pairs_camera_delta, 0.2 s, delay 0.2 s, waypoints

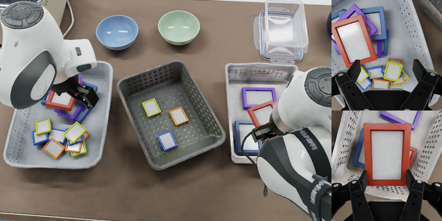R 271 53 829, 8 25 97, 94 -35 2, 66. L -236 -28 865, 1 39 92, 90 40 -17, 87. Camera 858, -1 -48 -88

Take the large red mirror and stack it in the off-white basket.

R: position x=+35 y=+19 z=+24 rotation rx=+2.0 ry=+9.5 rz=+13.4 grip=-16 | L: position x=-42 y=-10 z=+19 rotation rx=+1.3 ry=-9.8 rz=-10.8 grip=+1
